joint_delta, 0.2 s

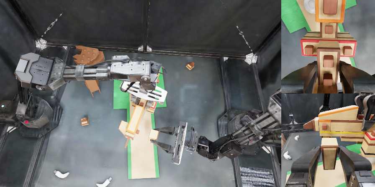R joints 36 4 56 50 -70 -23, -89 -64 169, 20 98 -2, 98 -20 1, 31. L joints 3 27 -33 -1 96 -73, 20 -11 199, -2 2 -100, -26 -97 -1, 31. Camera -260 -17 867, 44 2 -90, 8 -100 1

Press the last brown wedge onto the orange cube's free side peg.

R498500493499500503469 L504499522504481469469
